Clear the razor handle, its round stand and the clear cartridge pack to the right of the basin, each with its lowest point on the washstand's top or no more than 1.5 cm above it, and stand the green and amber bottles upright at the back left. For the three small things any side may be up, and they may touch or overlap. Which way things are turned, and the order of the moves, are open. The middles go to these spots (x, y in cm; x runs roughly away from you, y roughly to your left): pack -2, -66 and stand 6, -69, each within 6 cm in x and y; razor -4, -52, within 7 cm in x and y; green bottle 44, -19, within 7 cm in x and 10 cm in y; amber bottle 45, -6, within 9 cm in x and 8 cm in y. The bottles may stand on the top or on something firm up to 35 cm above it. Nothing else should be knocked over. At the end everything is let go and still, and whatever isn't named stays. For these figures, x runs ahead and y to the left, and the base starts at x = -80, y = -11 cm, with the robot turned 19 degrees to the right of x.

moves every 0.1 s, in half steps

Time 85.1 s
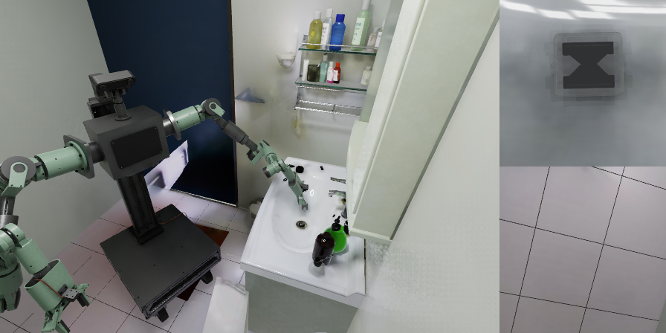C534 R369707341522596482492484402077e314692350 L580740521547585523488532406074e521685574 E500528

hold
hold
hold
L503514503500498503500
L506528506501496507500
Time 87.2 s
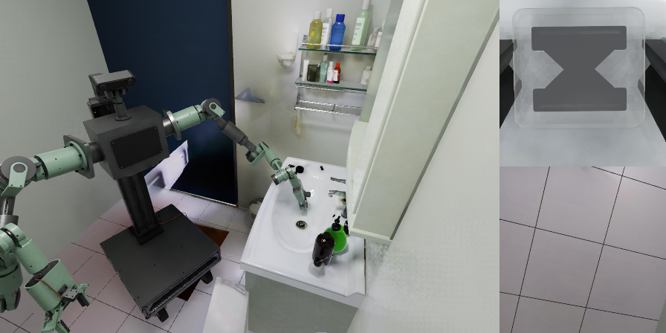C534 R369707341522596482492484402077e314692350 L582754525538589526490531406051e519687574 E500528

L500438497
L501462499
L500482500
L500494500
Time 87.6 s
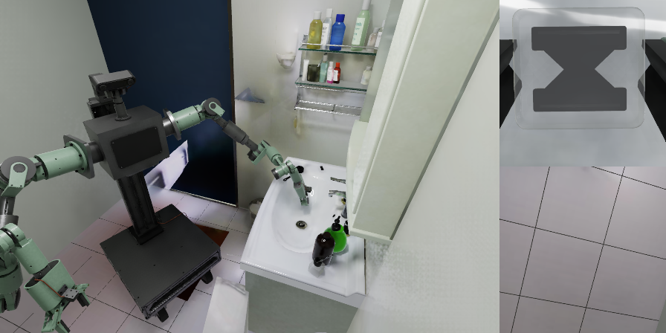C534 R369707341522596482492484402077e314692350 L583747524538589525490531406051e521685573 E500528

hold
hold
L500486500
L501474501
L501444499499506501490
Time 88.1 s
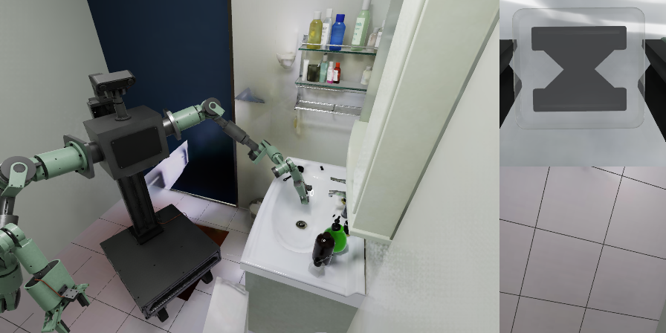C534 R369707341522596482492484402077e314692350 L582743525538589525489531406051e523683573 E500528

L500418497497510503490
L493396484494514503490
L486382474494516503490
L474404450494518503490
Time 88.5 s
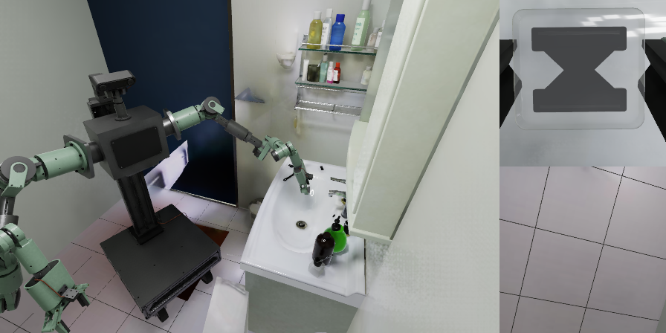C534 R369707341522596482492484402077e314692350 L580721521538591518479528406051e528676572 E500528

L464426432494520506490
L450452409494524506490
L442468394491526506490
L437482389491528506490
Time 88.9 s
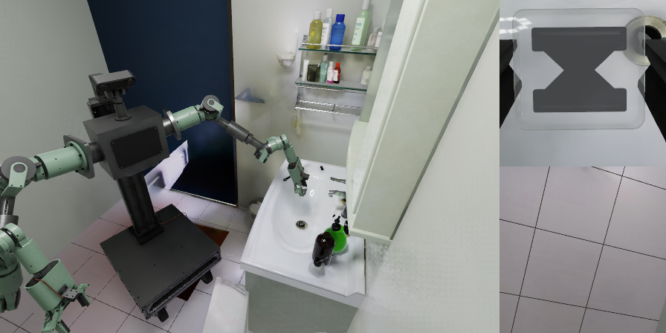C534 R369707341522596482492484402077e314692350 L570712502536593507461522410051e529674560 E500528

L438488387491528506490
L437496386491530508490
L437498389491530508490
L437498389491530506490
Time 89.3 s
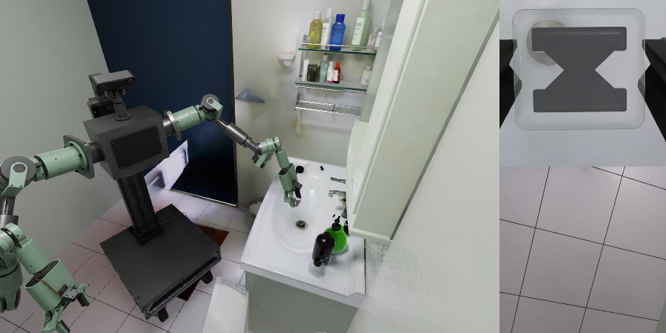C534 R369707341522596482492484402077e314692350 L556711478532595493441514420051e527675546 E500528

L435498387491530506490
L435498387493528507490
L435498387493528507490
L435498387491526506490
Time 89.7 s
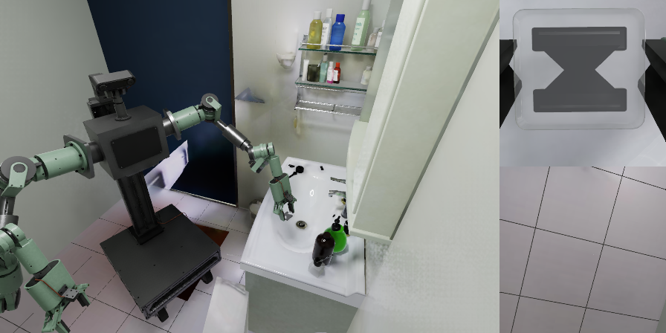C534 R369707341522596482492484402077e314692350 L543711454525595482425507434051e523674533 E500528

L438498393493522507490
L434498389494522506490
L435496387494520503490
L441508399496514504490
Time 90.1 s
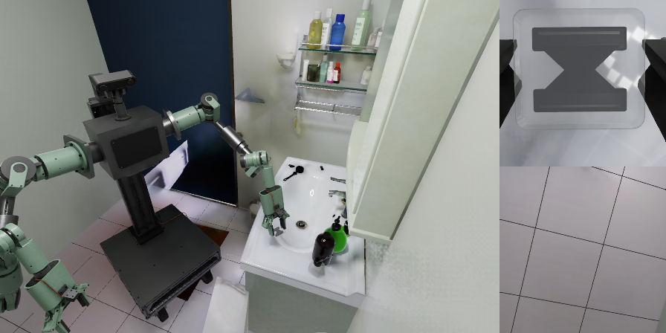C534 R369707341522596482492484402077e314692350 L530712431518595475416502446051e517672519 E500528

L446520410496512504490
L463548439499506501490
L477570464
L490562484
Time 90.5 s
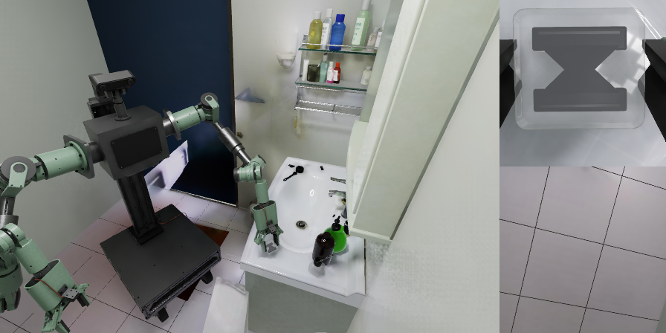C534 R369707341522596482492484402077e314692350 L523722420516595474414500449051e511673512 E500528

L497546497
L499530501
L500522500
L500510500500500500526
